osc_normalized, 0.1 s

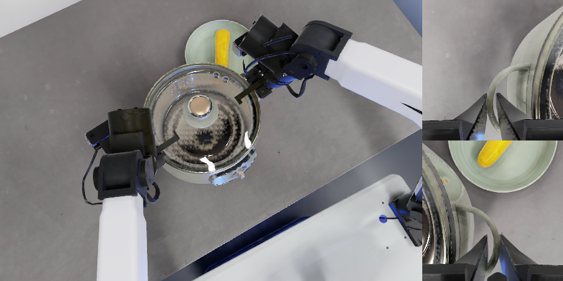R 391 -96 152, 27 4 -96, 16 -99 1, 11. L 350 200 162, 30 5 -95, 13 -99 -1, 9. Camera 184 124 809, 21 -10 -97, -45 -89 0

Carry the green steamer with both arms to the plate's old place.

[-0.056, -0.077, 0.002, 0.000, -0.003, -0.026, 1.00, -0.028, -0.072, 0.001, -0.001, 0.004, -0.026, 1.00]
